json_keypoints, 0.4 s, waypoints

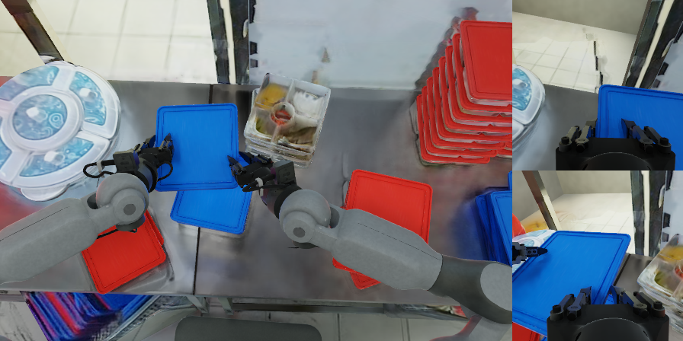R 579 49 298, 64 53 -56, 52 -83 -19, 31. L 617 233 299, 81 1 -58, 12 -98 16, 37. Camera 117 -35 1261, 41 3 -91, 7 -100 0
{"right": {"points": [502.2, -14.4, 365.1, 565.4, 70.5, 302.9, 592.1, 27.7, 292.9]}, "left": {"points": [519.4, 232.0, 369.2, 620.4, 204.8, 303.9, 613.4, 261.0, 294.7]}}

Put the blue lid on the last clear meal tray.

{"right": {"points": [513.9, -29.9, 364.6, 576.5, 55.6, 303.0, 603.0, 14.2, 292.9]}, "left": {"points": [536.7, 208.5, 364.3, 636.3, 176.5, 299.0, 631.9, 231.6, 289.5]}}
